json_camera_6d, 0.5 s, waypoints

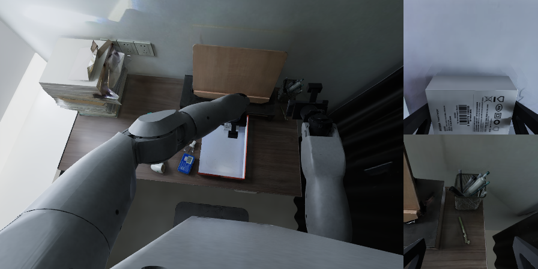R 408 -128 804, 18 -51 84, 98 6 -18, 89. L 150 -52 1000, 1 35 94, -99 -11 5, 77. Base. Head 5 69. Camera 945, -1 -35 -94
{"right": {"position": [0.408, -0.128, 0.804], "rotation": [-0.046, -0.858, -0.512, 0.982, 0.056, -0.181], "gripper": 0.089}, "left": {"position": [0.150, -0.052, 1.000], "rotation": [-0.115, 0.930, -0.349, -0.993, -0.106, 0.047], "gripper": 0.077}, "base": [0.000, 0.000, 0.000], "head": [0.094, 1.213]}

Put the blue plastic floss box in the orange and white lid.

{"right": {"position": [0.408, -0.128, 0.804], "rotation": [-0.046, -0.858, -0.512, 0.982, 0.056, -0.181], "gripper": 0.089}, "left": {"position": [0.145, -0.056, 0.966], "rotation": [-0.131, 0.929, -0.345, -0.991, -0.121, 0.051], "gripper": 0.087}, "base": [0.000, 0.000, 0.000], "head": [0.094, 1.214]}
